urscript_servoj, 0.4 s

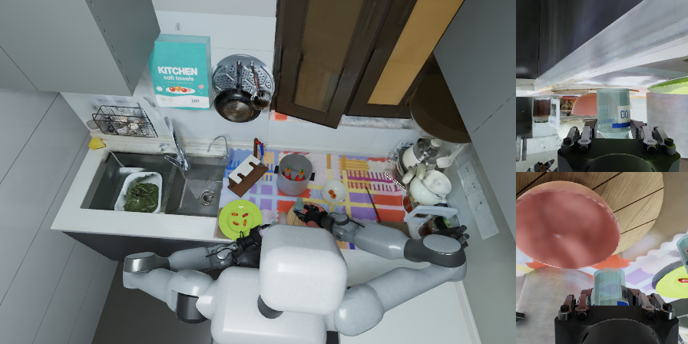R joints 44 27 -115 115 -93 1 -9, 485 -134 101, 55 52 -65, -67 74 3, 49. L joints 36 -37 53 -102 145 22 9, 384 -16 59, 57 -80 -19, 82 58 0, 48. Camera -89 42 1349, 52 3 -85, 9 -100 2
servoj([0.7738, 0.4626, -2.0156, 2.0010, -1.6223, 0.0164, -0.1633]) # right
rq_move(115) # right
servoj([0.6343, -0.6513, 0.9204, -1.7803, 2.5358, 0.3825, 0.1553]) # left
rq_move(118) # left

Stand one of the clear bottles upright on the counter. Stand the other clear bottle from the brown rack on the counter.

servoj([0.6283, 0.6355, -1.9678, 1.9093, -1.6711, -0.1236, -0.1520]) # right
rq_move(150) # right
servoj([0.6339, -0.6536, 0.9196, -1.7806, 2.5372, 0.3848, 0.1574]) # left
rq_move(151) # left
